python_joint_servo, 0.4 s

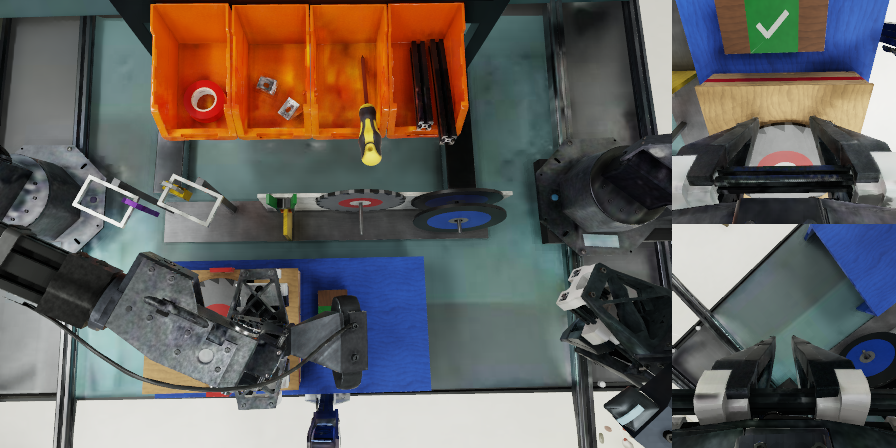R joints 49 -25 27 0 72 0, -211 -283 241, -20 17 -96, 65 76 0, 17. L joints -27 18 -4 1 75 -28, -200 74 143, 0 -1 -100, -100 -1 0, 50. Camera -147 -6 682, 16 -2 -99, -2 -100 2
right.servo_j([0.857, -0.436, 0.478, -0.005, 1.258, -0.003])
right.gripper.move(0.017)
left.servo_j([-0.468, 0.322, -0.078, 0.012, 1.317, -0.495])
left.gripper.move(0.050)

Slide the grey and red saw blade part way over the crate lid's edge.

left.servo_j([-0.510, 0.233, 0.064, 0.011, 1.272, -0.540])
